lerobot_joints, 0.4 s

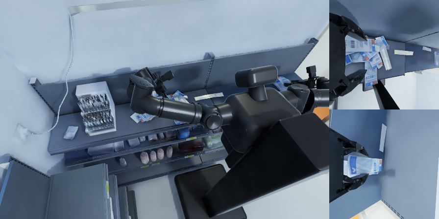R joints 107 -68 -75 -89 -80 -1 23, 353 -681 87, 75 0 -66, 5 -100 5, 65. L joints 29 113 11 -107 51 3 -52, 402 292 116, 2 -50 -86, -100 -2 -1, 103. Camera -367 512 1027, 59 -14 -80, -23 -97 0
{"right_j1.pos": 107.4, "right_j2.pos": -68.4, "right_j3.pos": -74.8, "right_j4.pos": -89.2, "right_j5.pos": -79.6, "right_j6.pos": -0.7, "right_j7.pos": 23.1, "right_grip.pos": 63, "left_j1.pos": 28.7, "left_j2.pos": 113.3, "left_j3.pos": 10.6, "left_j4.pos": -107.3, "left_j5.pos": 50.9, "left_j6.pos": 3.3, "left_j7.pos": -51.8, "left_grip.pos": 100}

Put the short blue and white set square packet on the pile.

{"right_j1.pos": 107.4, "right_j2.pos": -68.4, "right_j3.pos": -74.8, "right_j4.pos": -89.2, "right_j5.pos": -79.6, "right_j6.pos": -0.7, "right_j7.pos": 23.1, "right_grip.pos": 51, "left_j1.pos": 35.1, "left_j2.pos": 116.8, "left_j3.pos": 14.4, "left_j4.pos": -103.8, "left_j5.pos": 53.1, "left_j6.pos": 2.3, "left_j7.pos": -50.6, "left_grip.pos": 84}
